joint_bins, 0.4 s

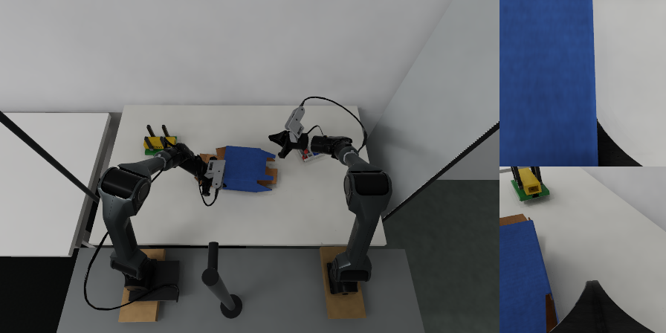R joints -2 117 -69 -91 -56 50, 438 -96 131, 39 81 -45, 90 -43 1, 0. L joints -22 109 -60 -51 48 113, 297 83 40, -6 -56 -83, -100 10 1, 2. Camera -160 -27 1014, 48 1 -88, 3 -100 0

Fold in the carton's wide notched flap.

128 128 128 128 128 128 0 142 130 121 132 134 126 0
